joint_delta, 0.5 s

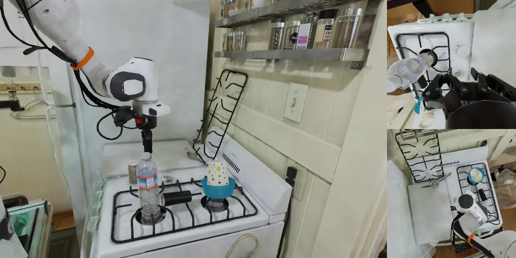R joints 2 -3 19 -143 2 141 31, 440 162 139, 2 0 -100, 22 98 0, 60. Camera 247 -543 505, 45 83 -33, 89 -46 5

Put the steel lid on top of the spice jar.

R488638477602439520508499
